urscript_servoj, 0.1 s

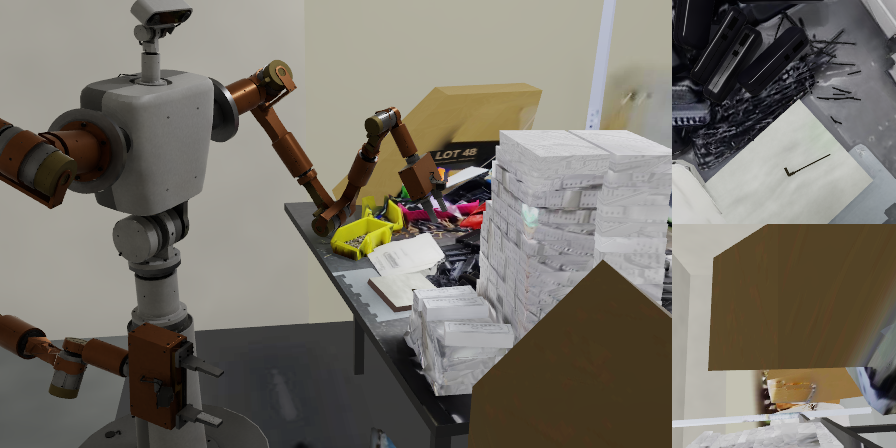R joints 72 -101 -65 -114 74 13 27, 492 -475 231, 100 -3 -8, -8 0 -100, 84. L joints 49 87 -92 -118 -6 122 -20, 582 466 253, 48 1 -88, 2 -100 0, 84. Base. Camera 1061 -1284 876, -38 86 -34, 91 40 0
servoj([1.2651, -1.7631, -1.1299, -1.9967, 1.2876, 0.2353, 0.4715]) # right
rq_move(1) # right
servoj([0.8571, 1.5191, -1.6001, -2.0531, -0.1029, 2.1349, -0.3443]) # left
rq_move(0) # left
set_base([0.000, 0.000, 0.0000])

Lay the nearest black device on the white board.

set_base([0.001, 0.000, -0.0024])
